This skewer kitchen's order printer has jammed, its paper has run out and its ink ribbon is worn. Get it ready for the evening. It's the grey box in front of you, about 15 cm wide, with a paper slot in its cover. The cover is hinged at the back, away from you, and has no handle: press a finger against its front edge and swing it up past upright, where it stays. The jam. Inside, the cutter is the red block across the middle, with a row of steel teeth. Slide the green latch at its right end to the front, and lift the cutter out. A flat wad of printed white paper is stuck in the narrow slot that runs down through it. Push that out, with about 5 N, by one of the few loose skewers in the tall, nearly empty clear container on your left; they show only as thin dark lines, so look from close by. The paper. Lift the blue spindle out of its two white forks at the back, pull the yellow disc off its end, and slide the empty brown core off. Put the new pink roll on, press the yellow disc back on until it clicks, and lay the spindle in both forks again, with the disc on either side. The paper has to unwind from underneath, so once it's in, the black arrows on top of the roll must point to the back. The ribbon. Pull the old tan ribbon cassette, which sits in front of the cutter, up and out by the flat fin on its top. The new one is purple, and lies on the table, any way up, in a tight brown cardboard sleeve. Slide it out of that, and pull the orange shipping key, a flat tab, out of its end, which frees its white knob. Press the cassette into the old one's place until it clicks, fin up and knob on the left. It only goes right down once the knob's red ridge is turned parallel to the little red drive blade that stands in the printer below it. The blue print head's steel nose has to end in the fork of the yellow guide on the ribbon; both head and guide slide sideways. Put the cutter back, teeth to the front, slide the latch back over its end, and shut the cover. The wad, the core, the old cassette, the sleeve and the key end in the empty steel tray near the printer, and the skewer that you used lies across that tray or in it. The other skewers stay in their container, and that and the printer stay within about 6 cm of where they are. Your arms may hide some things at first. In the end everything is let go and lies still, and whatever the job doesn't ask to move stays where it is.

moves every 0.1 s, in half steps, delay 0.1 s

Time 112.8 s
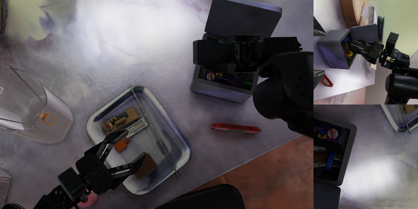C579 R538719322474593527499472596023e609673253 L490703270577518561562500422053e407663168

R500500513506494494500
R501500511508494496500
R501500511508494496500
R501502509506494495500
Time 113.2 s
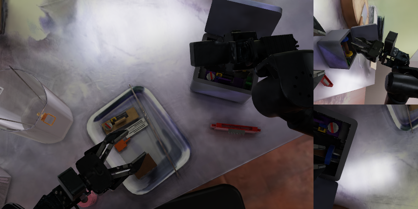C579 R538719325476592530495468595024e609672254 L490703270577518561562500422053e407663168

R500502506503496497500
R501500504511462485500
R502500501519426472500
R512502502522416469508
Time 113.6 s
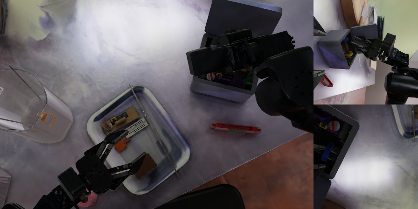C579 R536719325475592531473463589024e612669255 L490703270577518561562500422053e407663168

R513502504522416469508
R515502507523416467509
R512500508523416467506
R510498509522416469507
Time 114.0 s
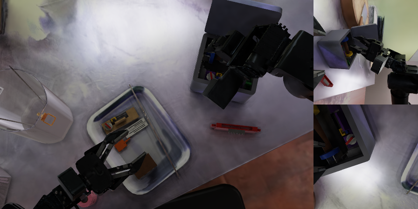C579 R537720324476592530419463546034e620657260 L490703270577518561562500422053e407663168

R509496511524416470505
R509494511524416470505
R506494508522416469500
R503492509524416470500
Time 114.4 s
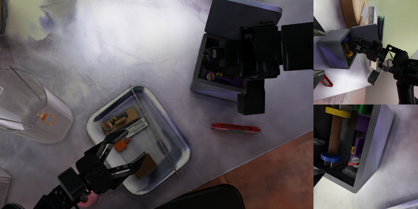C579 R538720324476592530403481482041e619650266 L490703270577518561562500422053e407663168

R498492508524416472500e473480533
R498494506522416471500e474482530
R494494505522416471500
R496492501522414469506
